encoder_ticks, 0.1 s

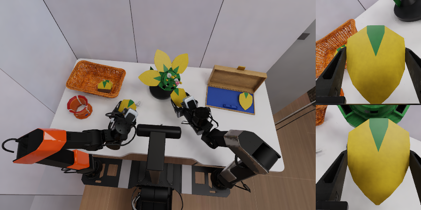R joints 45 92 -29 -55 -16 -5, 319 -82 165, 86 49 -17, 51 -86 10, 73. L joints -70 75 -36 -12 62 9, 237 150 181, 95 -8 -30, -24 -82 -52, 73. Camera -106 -4 889, 46 2 -89, 8 -100 1
2558,3090,1722,1420,1872,1986,73,1249,2903,1640,1912,2749,2147,73

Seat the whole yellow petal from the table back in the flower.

2565,3102,1716,1412,1867,1982,60,1249,2903,1640,1912,2749,2147,60
